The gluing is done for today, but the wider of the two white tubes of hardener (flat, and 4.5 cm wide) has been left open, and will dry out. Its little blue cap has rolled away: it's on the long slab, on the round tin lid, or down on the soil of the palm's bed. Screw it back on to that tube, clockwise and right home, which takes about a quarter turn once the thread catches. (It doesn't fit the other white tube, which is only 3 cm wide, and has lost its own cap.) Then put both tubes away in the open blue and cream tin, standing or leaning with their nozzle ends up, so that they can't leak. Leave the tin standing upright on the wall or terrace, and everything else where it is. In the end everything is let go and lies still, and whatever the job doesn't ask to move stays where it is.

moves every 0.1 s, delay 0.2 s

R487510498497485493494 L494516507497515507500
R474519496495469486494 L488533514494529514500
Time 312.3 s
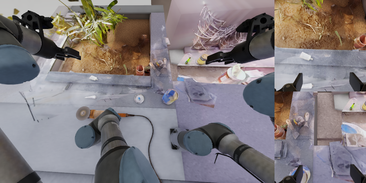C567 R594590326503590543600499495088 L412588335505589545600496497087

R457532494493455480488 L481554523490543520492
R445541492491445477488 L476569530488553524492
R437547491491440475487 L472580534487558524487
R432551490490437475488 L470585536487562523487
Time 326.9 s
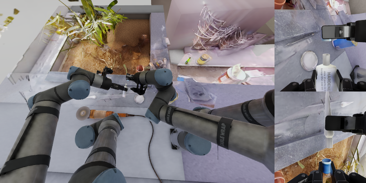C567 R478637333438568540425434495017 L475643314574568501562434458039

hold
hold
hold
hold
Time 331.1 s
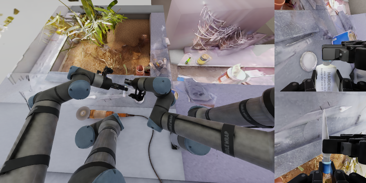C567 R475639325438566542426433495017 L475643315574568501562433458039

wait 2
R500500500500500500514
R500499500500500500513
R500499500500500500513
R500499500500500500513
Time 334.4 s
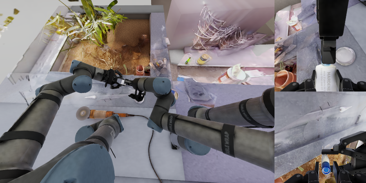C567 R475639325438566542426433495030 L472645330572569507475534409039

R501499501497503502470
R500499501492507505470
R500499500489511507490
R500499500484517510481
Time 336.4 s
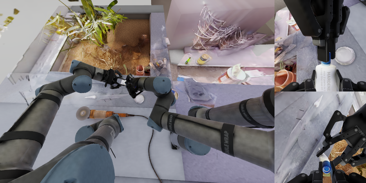C567 R475638325437566541462428558017 L472645330572569507476534409039

R500500500500500500490
hold
hold
hold
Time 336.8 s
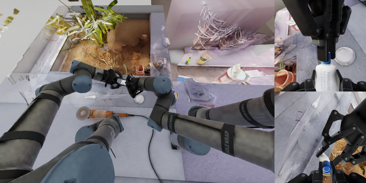C567 R476639325437567541464429560017 L472645330572569507476534409039

hold
R500500500496504502490
R500500500493508505490
R500500500493508505490 L500500500500500500521
R500500500494506504490 L499500500500500500521
R500500500497504502490 L492492499500499500520
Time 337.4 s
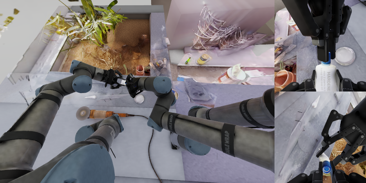C567 R476638325437567541467430564017 L472645330572569507476534409039

L485484499500499500520
R510485496494502494490 L475476498509509507518
R521470491489503488490 L467469498518518516500
R547467488485504483490 L460468496525528523500
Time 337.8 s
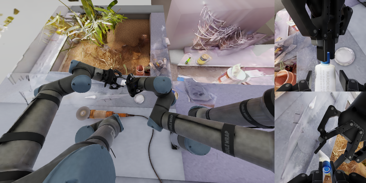C567 R476638325438567541470432567017 L470643329572569507475535409060

R571470486482505480490 L455468495528535528500
R591478486481506477490 L450477493528540530500
R604484485480506476490 L447485492527543531500
R610488485480507476490 L446498491525546531500
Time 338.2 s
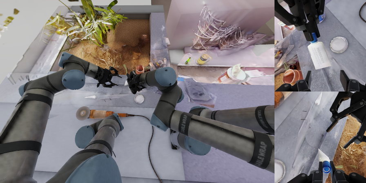C567 R485632323448578534465443575017 L462637329562578507453544424058

R613490485480507475490 L446508490523548532500
R613491485481507475490 L447517490520550532500
R614491485481507475490 L448523490517551532500
R613495485482507475490 L449527490513551531495
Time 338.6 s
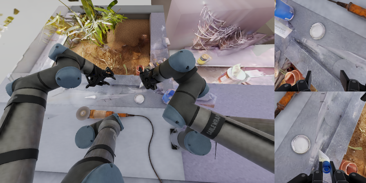C567 R514629319469593521460468586017 L448636326540592506415539464058

R613498485482507474490 L450529490511552531495
R602511486482507474490 L450529490507553531494
R592523487483507473490 L450529490505553531490
R566522490487506480490 L450529490501554530500
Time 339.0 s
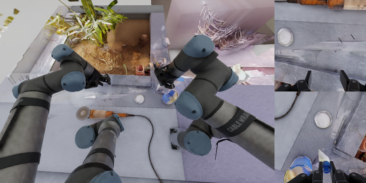C567 R538628316488599509461487591017 L437642324520598505402520502056

R542517493491504486490 L450530490498554530500
R523510496495502492490 L451530490494554530500
R511505499497501496490 L451530490491553530500
R505502500 L452531490487553530500
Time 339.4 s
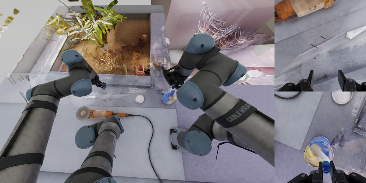C567 R556633313507600496465506594017 L424650322494600504414492551048

R502501500 L453532490485552529500
L457536491481551529500
L461539493479550529500
L467543495475549528500
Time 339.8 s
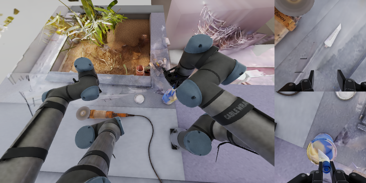C567 R557634313508600495466508594017 L414657320473596503443482580048

L471546496473547528500
L477545497478535521500
L481544498485524515500
L487532499491513508500
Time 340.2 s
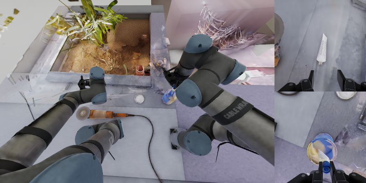C567 R558634313509599495466508594017 L405668319452588501484490598048

L492521499496507504500
L495511499498503502500
L497505500
L498502500
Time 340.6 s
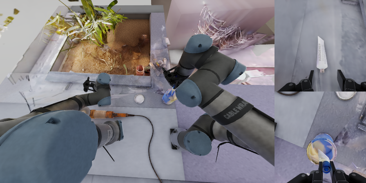C567 R557634313508600495466508594017 L402676319444583501501499600048

hold
hold
hold
hold
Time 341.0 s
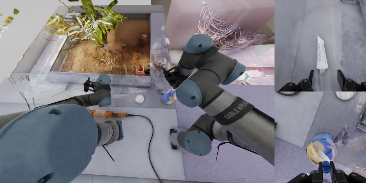C567 R557634313508600495466507594017 L402677319443582501501500600048

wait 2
R499509500 L493504498500499500500
R498518500 L487508496500497500500
R497531500 L482517495
R497541500 L479524495
R497551501 L481526496
R497557501 L484526497
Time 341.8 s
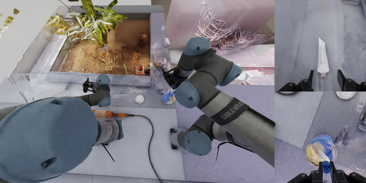C567 R557637313508600495466508594017 L399679318443582500499500600048

R497553501 L488521498
R498547501 L491517499
R498536500 L495511499
R499527500 L497507500
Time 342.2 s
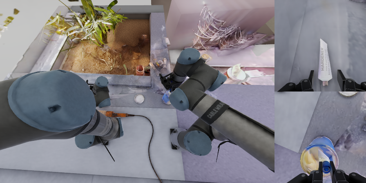C567 R556651313508600495466508594017 L394685317443582499498500600048

R499519500 L499504500
R499513500 L500502500
R500508500
R500505500
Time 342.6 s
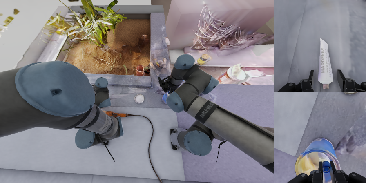C567 R556657313508600495466508594017 L394687317443582499498500600048

R500503500500500500514
R500501500500500500507
R500501500500500500507
R500500500500500500507
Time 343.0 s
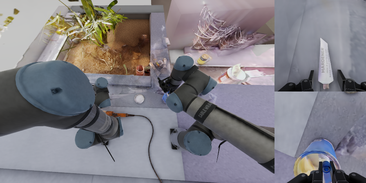C567 R556658313508600495466508594017 L394687317443582499499500600048

hold
hold
hold
hold
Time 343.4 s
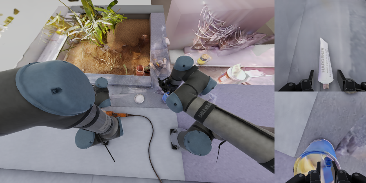C567 R556659313508600495466508594024 L394687317443582499499500600048

R500488500 L500500500500499500460
R500475500 L500500500500499500460
R500459501 L500500500500499500460
R500447501
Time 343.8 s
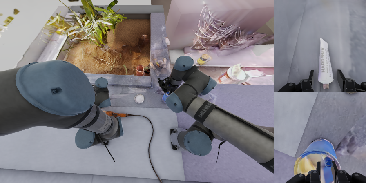C567 R556658313508599495466508594024 L394687317443582499498500600048

R514441505501500501500 L499479501500500500463
R528439509502500502500 L499459500500500500472
R545442515502500503500 L506435500504499495472
R557447519503500504500 L513418500508498491472
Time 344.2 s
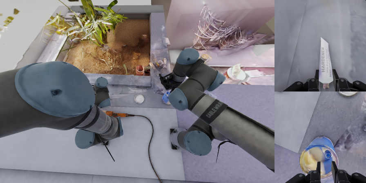C567 R557645314508600495466508594024 L394685317443582499498500600028

R561453520503500504500 L538421499511496486490
R561459519503500504500 L560430497513495483490
R546470514502500503500 L582446496514495481490
R531480509 L596459496514495480490
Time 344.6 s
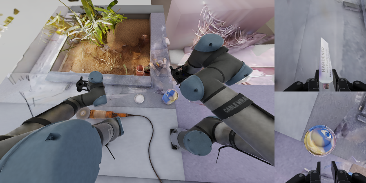C567 R571633318505600497466505594024 L399667318450587503495494600028

R518488505 L604468496513494479490
R509494503 L608473496513494478490
R504497502 L610476496512494478490
R501498501 L611477496512494478490
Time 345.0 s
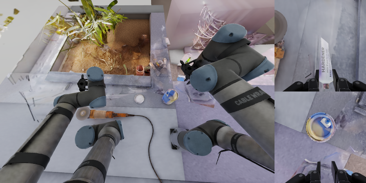C567 R578629320503600498466503594024 L418658317463592510490485598028

L612477496511493478490
L612477496511493477490
L612477496510493477490
L612478496509493477490
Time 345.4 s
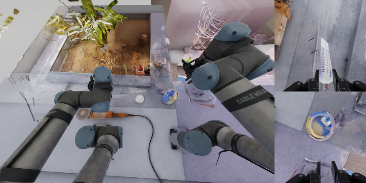C567 R579628320503600498466503594024 L445652316480596519481478596028

L612478497509494477490
L612478497508494477490
L612478497508494476490
L612477497508494476490
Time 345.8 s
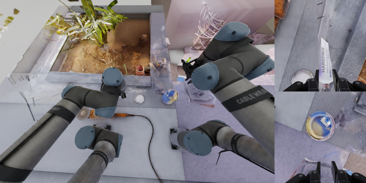C567 R578628320503600498466503594024 L475646315499596526469475592028

L612477497507494475490
L612477497506494475490
L612477497506494475490
L613477496505494475490
